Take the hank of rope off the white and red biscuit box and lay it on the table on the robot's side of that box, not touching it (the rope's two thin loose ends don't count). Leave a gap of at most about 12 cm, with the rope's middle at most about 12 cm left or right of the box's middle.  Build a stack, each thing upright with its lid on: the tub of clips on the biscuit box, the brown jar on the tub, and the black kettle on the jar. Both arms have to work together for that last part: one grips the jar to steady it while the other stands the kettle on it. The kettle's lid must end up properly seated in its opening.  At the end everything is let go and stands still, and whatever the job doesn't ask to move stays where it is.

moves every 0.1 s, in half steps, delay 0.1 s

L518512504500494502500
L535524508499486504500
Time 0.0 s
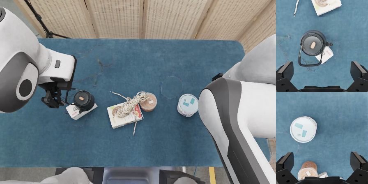C569 R566639293500600500490500401085e554554175 L442638303501600500494500400085e431553185

L559540513499478506500
L578558517496474507500
L588568520494472507500
L592574520493470505500
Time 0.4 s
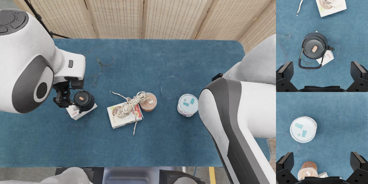C569 R566639293500600500490500401085e554554175 L448641305496600501503501400085e433552188

L592574520493468505500
L591570522493468505500
L571550520496476501500
L573548520496476501500
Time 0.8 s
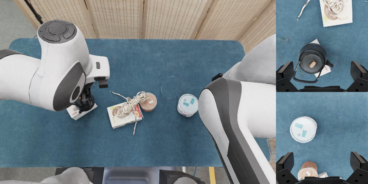C569 R566639293500600500490500401085e554554175 L459650307491600499517500402085e436549197

L577550521496472501500
L587556523495468503500
L571546520494476501500
L573550522494476501500
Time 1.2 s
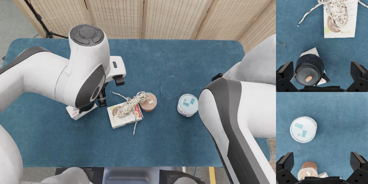C569 R566639293500600500490500401085e554554175 L469656308488599497529501404085e439547206

L572554524493474503500
L578560528495470505500
L560550524495476505500
L560550526497478505500
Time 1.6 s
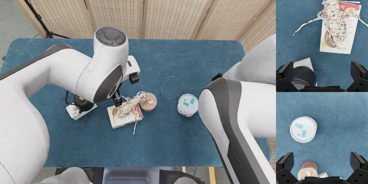C569 R566639293500600500490500401085e554554175 L479662310488599493541499409085e442546217

L553548528496478507500
L551546528496480507500
L548544525497482505500
L542538522497484505500
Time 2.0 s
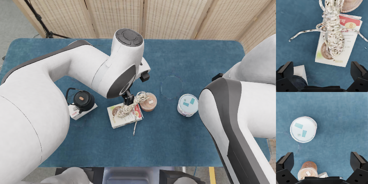C569 R566639293500600500490500401085e554554175 L487668312486598491551499414085e444546228

L534534520499486504500
L529528519499490504500
L523524515499492504500
L521522515499492504500
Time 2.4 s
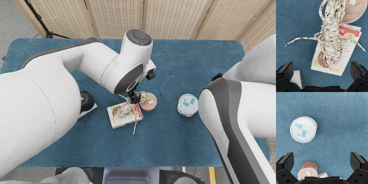C569 R566639293500600500490500401085e554554175 L492672313485598488556499417085e445547235

L522522513499492504500
L522522511499494504500
L521520509499494504500
L515516507
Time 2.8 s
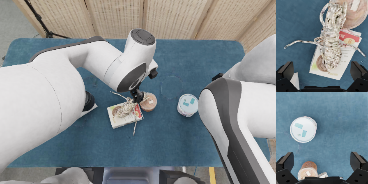C569 R566639293500600500490500401085e554554175 L494673314484598488559499419085e445548239

L511514507
L507512506
L505510503
L505510503
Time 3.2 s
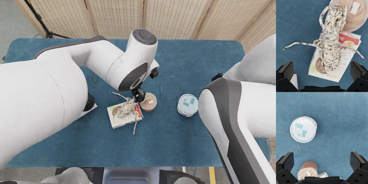C569 R566639293500600500490500401085e554554175 L495674315484598487560499420085e445548241

L506508501
L506506501
L504504501
hold
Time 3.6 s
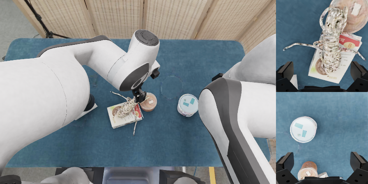C569 R566639293500600500490500401085e554554175 L496675315483598487560500420085e446549242

hold
hold
L496496499
L496496499
L496498499
L496498499
L496498499
L496498499
L496498499
L498498500
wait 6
L499516496
L500536490
L502564484500502500500
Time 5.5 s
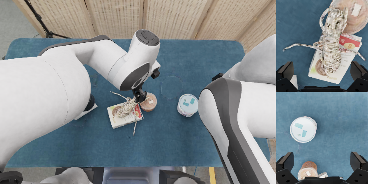C569 R566639293500600500490500401085e554554175 L496676315483598487560500420085e446549243

L507588479
L512582482
L513580487499502496500
L514574493
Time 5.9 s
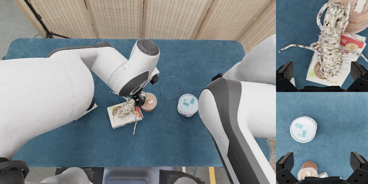C569 R566639293500600500490500401085e554554175 L495683313481597488559501419085e446550246

L511556498
L511552498
L509550498
L509548498
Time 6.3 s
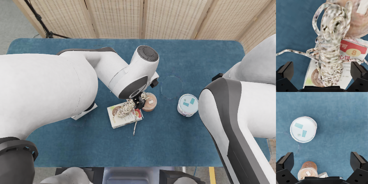C569 R566639293500600500490500401085e554554175 L495690312481597487559501419085e447552251

L509542498
L509540498
L509538498
L509538498
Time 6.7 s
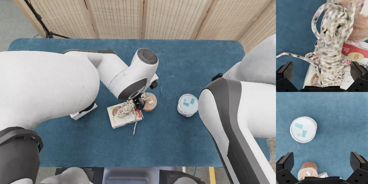C569 R566639293500600500490500401085e554554175 L495693312481597488559501419085e447553254

L509540498
L509542498
L509536498
L509530498
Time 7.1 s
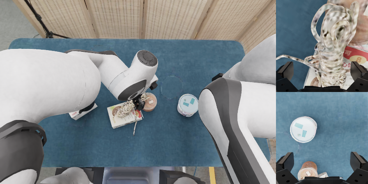C569 R566639293500600500490500401085e554554175 L495695312481597488558501419085e447554256

L511524498
L511520498
L509518498
L505514497500500498460
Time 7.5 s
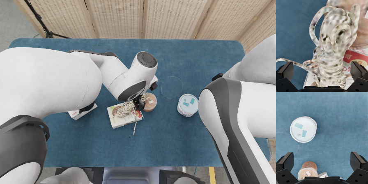C569 R566639293500600500490500401085e554554175 L496698312482598488559501419085e448555258

L500508498500500498460
L498502500500500500460
L498498500500500500460
L498496500500500500460
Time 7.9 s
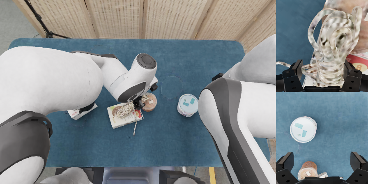C569 R566639293500600500490500401085e554554175 L497700312483598488559500419055e448556259

L498496500500500500465
L498496500500500500465
L498496500500500500465
L498496500
L498496500
L498496500
L498496500
L498496500
L498496500
L498496500
L498496500
L498496500
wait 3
L498474498
L498448498
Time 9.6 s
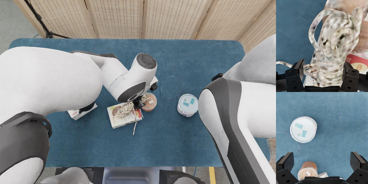C569 R566639293500600500490500401085e554554175 L497699312483598488559500419052e448555258

L498420473498506500490
L497400448498512500490
L495422419498518500490
L490450399500522500490
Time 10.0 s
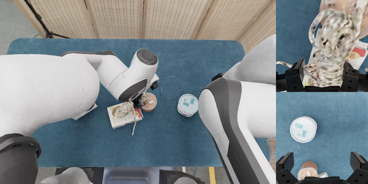C569 R566639293500600500490500401085e554554175 L496690310483598488557500418052e447552250

L486480390500524500490
L488496415498518500490
L495502421498518498490
L501504420499520494490
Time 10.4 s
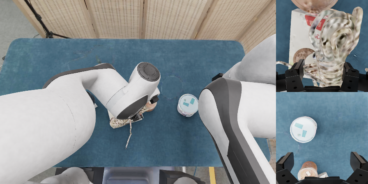C569 R566639293500600500490500401085e554554175 L493686296479597490548501412052e447547235

L505504411499522494490
L507502430501518494490
L504498427503518495490
L505496423503520495490
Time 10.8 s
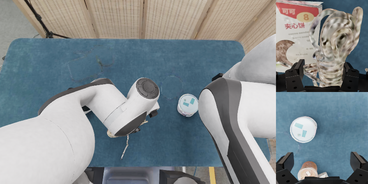C569 R566639293500600500490500401085e554554175 L492687285478597490540500408052e446546226

L504498411501524494490
L505496430503518495490
L505512433503518495490
L505528433503520495490
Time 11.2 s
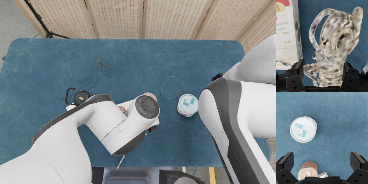C569 R566639293500600500490500401085e554554175 L491688274478597492532500405052e445546216

L506540428501520494490
L509560443499516494490
L513568462499510494490
L517572479497504495490
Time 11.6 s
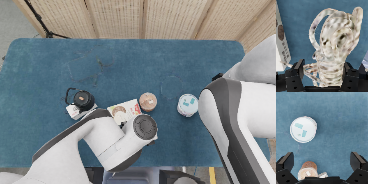C569 R566639293500600500490500401085e554554175 L489693265478597497523502403052e444546213

L521564486495500497490
L525562489493500496490
L529556490491500494490
L531550490493500494490
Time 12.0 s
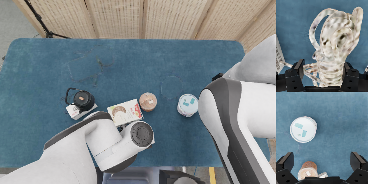C569 R566639293500600500490500401085e554554175 L488701264477597499522504402052e448546221

L533538491493498494490
L534532493493498494490
L534528495493498494490
L533528497495500495490
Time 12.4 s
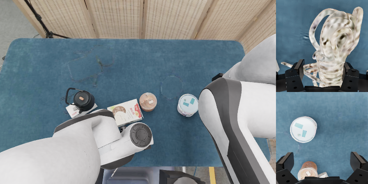C569 R566639293500600500490500401085e554554175 L487705263478597498522503402052e450547230

L533530499495498495490
L531532499493498494490
L531528497493498494490
L531524497493498494490
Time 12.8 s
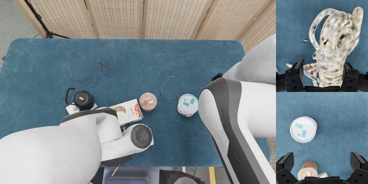C569 R566639293500600500490500401085e554554175 L488708264478597498521503402052e450548235

L531518497493498494490
L531514499495498495490
L529512500495500495490
L529510500
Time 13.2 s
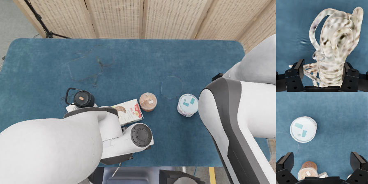C569 R566639293500600500490500401085e554554175 L488709263478598497522502402052e451549238

L525510497
L517510496
L509508496
L503506497
